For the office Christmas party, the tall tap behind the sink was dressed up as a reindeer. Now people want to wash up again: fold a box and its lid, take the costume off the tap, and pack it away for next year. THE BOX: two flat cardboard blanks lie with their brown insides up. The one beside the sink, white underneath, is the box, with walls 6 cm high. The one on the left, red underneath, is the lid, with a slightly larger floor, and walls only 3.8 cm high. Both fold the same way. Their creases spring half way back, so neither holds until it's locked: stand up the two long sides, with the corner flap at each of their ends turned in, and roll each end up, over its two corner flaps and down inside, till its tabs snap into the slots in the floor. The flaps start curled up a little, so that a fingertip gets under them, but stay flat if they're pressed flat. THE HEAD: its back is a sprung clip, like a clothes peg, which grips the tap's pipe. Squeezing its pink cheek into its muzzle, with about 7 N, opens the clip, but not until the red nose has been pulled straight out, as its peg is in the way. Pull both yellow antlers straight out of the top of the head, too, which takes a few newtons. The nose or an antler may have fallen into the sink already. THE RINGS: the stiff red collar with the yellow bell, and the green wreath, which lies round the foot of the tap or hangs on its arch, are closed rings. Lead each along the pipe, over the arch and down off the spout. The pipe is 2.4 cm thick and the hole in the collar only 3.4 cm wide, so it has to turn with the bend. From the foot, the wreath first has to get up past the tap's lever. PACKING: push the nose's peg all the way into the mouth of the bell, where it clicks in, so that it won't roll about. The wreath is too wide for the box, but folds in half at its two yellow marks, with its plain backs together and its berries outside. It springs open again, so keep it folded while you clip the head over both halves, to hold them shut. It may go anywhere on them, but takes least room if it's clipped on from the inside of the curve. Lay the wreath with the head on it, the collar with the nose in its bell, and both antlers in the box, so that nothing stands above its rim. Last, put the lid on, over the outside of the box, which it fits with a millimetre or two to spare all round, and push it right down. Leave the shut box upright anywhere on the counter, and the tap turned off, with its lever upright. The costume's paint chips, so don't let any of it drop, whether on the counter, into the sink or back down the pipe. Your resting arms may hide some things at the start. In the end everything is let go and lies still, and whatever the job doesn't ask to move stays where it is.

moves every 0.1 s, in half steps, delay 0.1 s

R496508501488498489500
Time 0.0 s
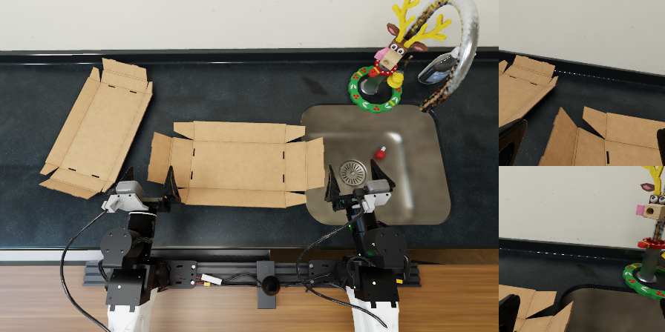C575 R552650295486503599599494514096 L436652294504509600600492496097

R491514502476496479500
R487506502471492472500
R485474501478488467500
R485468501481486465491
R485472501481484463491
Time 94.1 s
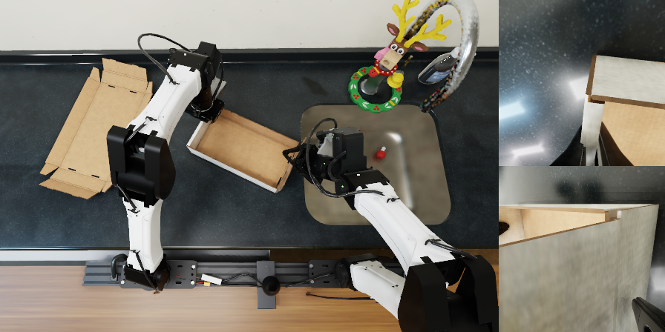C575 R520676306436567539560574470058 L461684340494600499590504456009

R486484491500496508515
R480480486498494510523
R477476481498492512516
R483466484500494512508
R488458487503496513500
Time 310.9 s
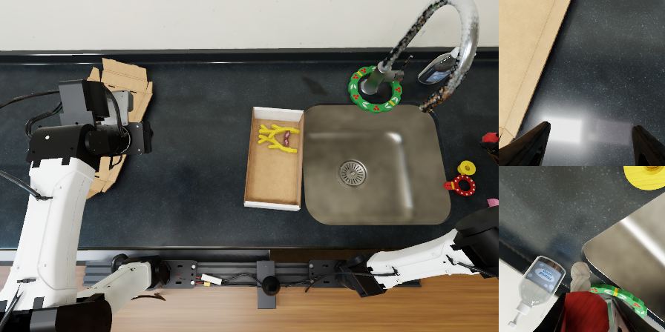C575 R648661315501580559425540447030 L428648313501591542600499500061

R520514471498540538500
R520520471498540540500
R522522472498540538500
R522524472498540538500
R514514480499530526500
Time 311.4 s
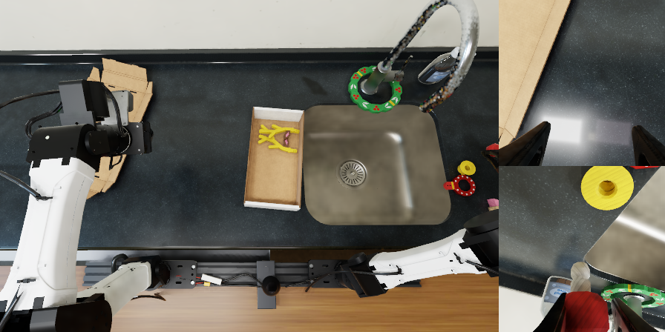C575 R652666308495582557408517466030 L428648313501591542600499500061

R511516488500524518500
R507516493501518515500
R506522493502516513500
R502530490501514515500
R498530489499512514500
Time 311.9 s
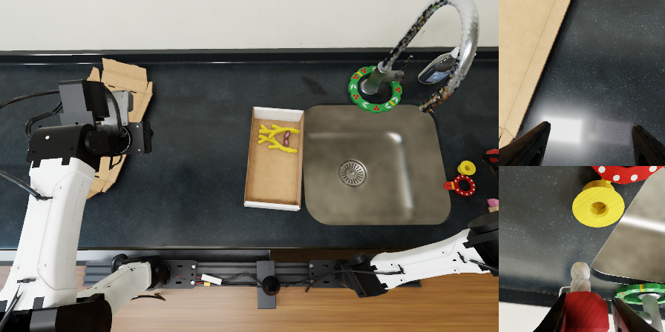C575 R654669306494582557403509477030 L428648313501591542600499500061

R496530489499510514500
R496530489500510512500
R496530489500510512500
R497530487499510514500
R496524489500508512500
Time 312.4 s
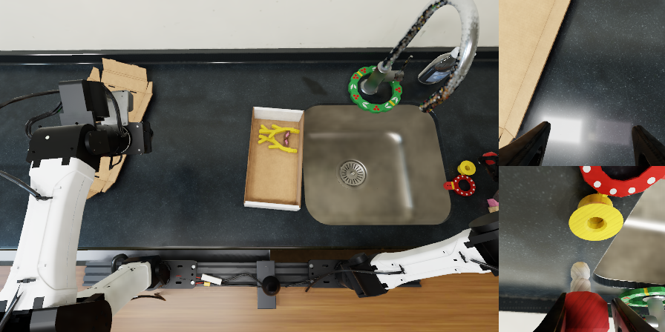C575 R654673306493582556402505481030 L428648313501591542600499500061

R496518491500506510500
R495512493500506508500
R495510493501506506500
R495510493501504506500
R493510493500504508500
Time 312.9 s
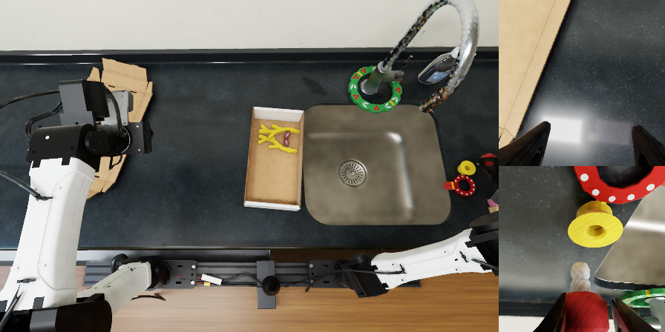C575 R655674305493582556402504482030 L428648313501591542600499500061

R493508493501504506500
R495508493501504506500
R495510493501504506500
R495508493501504506500
R495508493501504506500
R495508493501504506500
R495508493501504506500
R495508493501504506500
R495508495501504506500
R496504499
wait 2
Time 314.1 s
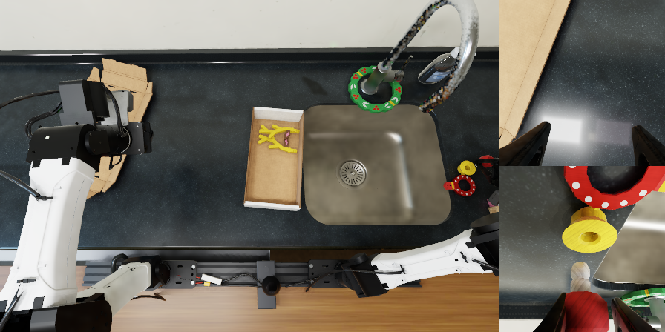C575 R654675304491582557401501483030 L428648313501591542600499500061

hold
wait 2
R496508499
R494514499
R492514498
R494510499
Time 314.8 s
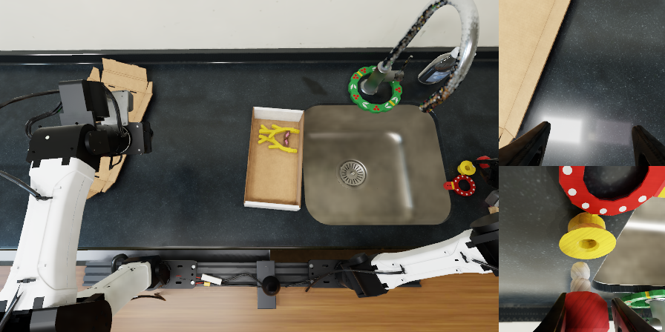C575 R654677304491582557401500484030 L428648313501591542600499500061

R494508501
R492508500
R494502501
R496492501
R499486504
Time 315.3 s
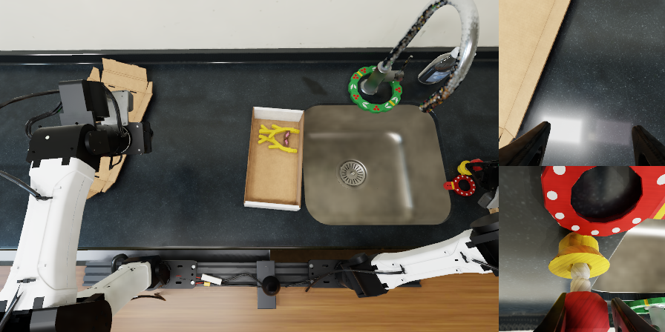C575 R652681304490582556401499484030 L428648313501591542600499500061

R499486504
R499486504
R499486504
R499486504
R499486504
R499486504
R499486504
R502486502
R502486502
R502486500
R502486500
R502486500
R502486502
R502486502
R502486502
R502486500
R502486500
R502488500
R502490500
R502490500
R502492502
R502490502
R502492500
R502490500
R502492500
R502492500
R502490500
R502492500
R502492500
R502496502
R499502504
R499512504
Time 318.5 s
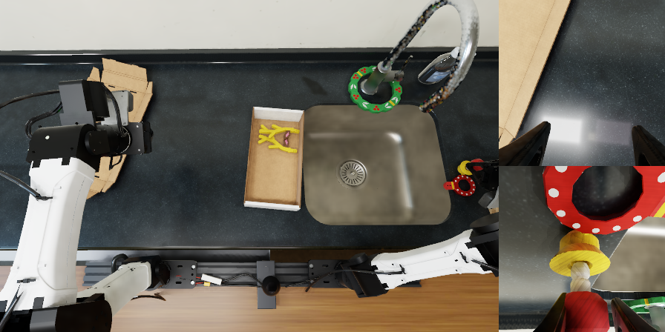C575 R653681304491582557401500484030 L428648313501591542600499500061

R498520502
R498526500
R498530500
R489550485489500506500
R481572472479502512500
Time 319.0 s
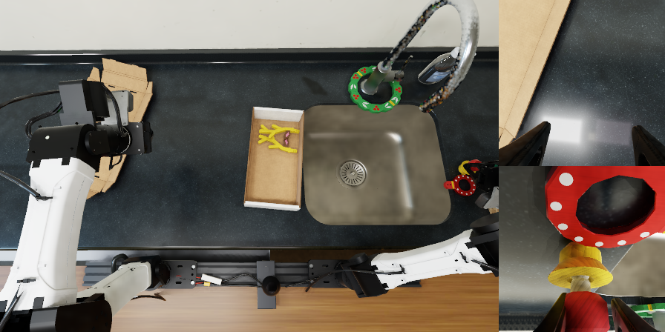C575 R653684304492581558401502484030 L428648313501591542600499500061

R479582465475502513500
R472602456466502516500
R469620445461504521500
R469624445459504520500
R469622445460502518500
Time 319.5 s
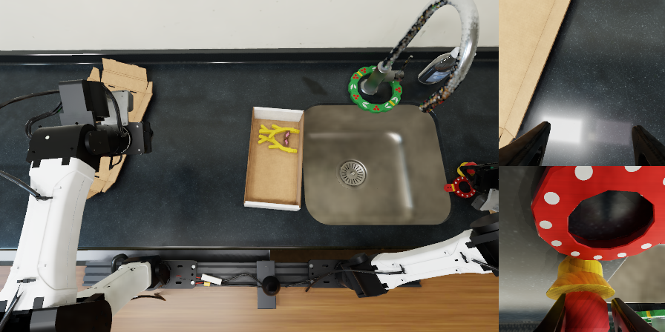C575 R652686303492583556401500485030 L428648313501591542600499500061

R469622445460502518500
R479592463471502514500
R490560480482500509500
R499530496493500503500
R508500512504498499500
R506502511
R506504509
R506504509
R506504509
R506504509
R507504507
R505506507
R501508504
R499508504
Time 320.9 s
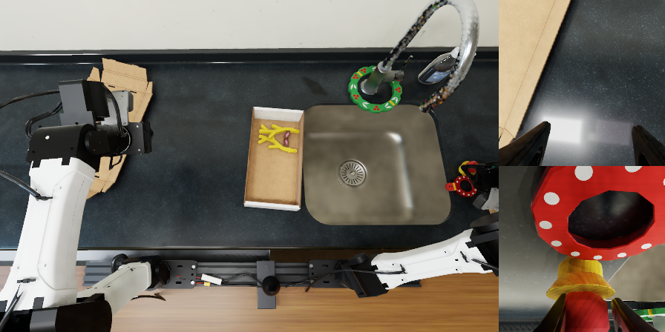C575 R653686303492582556401501485030 L428648313501591542600499500061

R499506504
R499506504
R499506504
R499506504
R499506504
R499506504
R499506504
R500506502
R500504502
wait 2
R495488497
R491474494
R486458489
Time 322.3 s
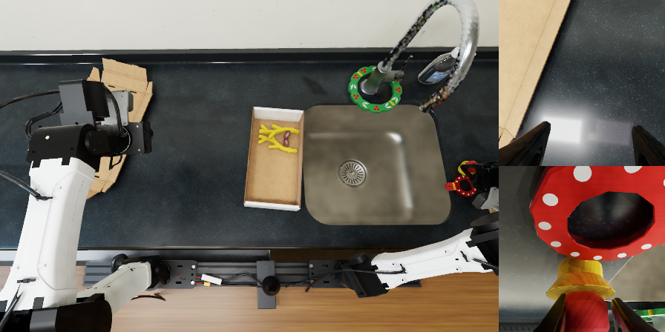C575 R652686304491582556401500484030 L428648313501591542600499500061

R486444489
R494438491504500493500
R503434496505500487500
R505448497504500489500
R501466494504500493500
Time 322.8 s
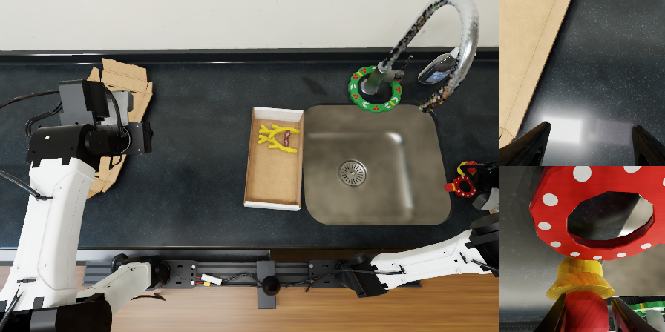C575 R650683303489582556401498484030 L428648313501591542600499500061

R501472494501500494500
R501472494501500494500
R501472494501500494500
R501472494501500494500
R501472494501500494500
R503472496504500493500
R503476496502500492500
R499488496
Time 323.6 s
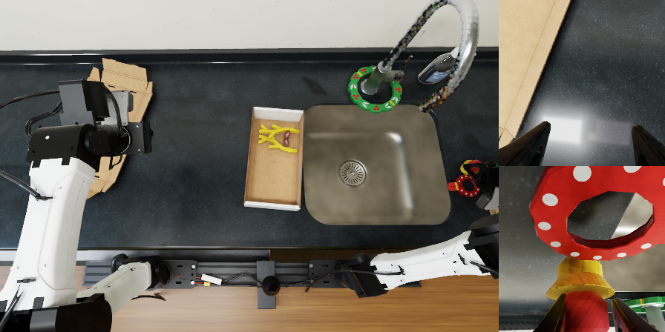C575 R650679303491582557401500484030 L428648313501591542600499500061

R497500493
R497504493
R497504493
R497504493
R497504493
R497504493
R497504493
R497504493
R497506495
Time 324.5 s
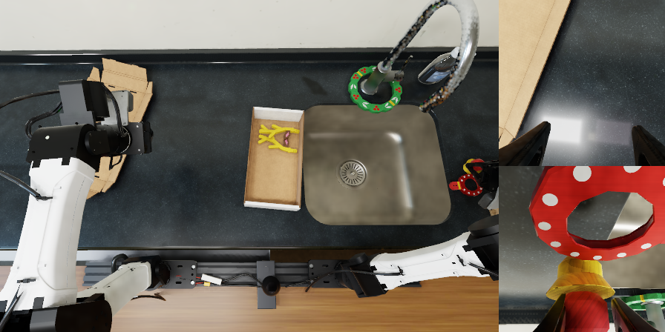C575 R650678303492582557401501484030 L428648313501591542600499500061

R498506498
R498506498
R498506498
R473490492500494500500
R448476487498488500500
R431460486500482500500
R448468493500484498500
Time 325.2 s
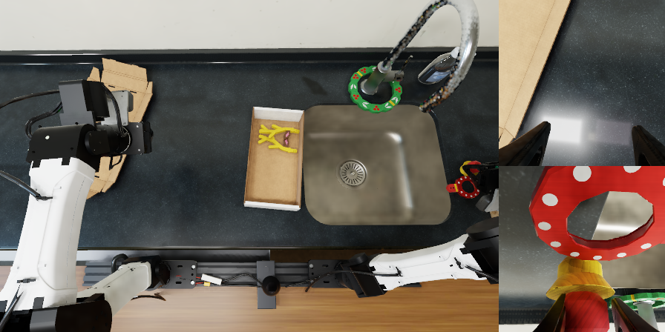C575 R644675300490582556402500481030 L428648313501591542600499500061

R440476502500478498500
R426484503500472502500
R409480504499468504500
R435482507502474500500
R435480507504472499500
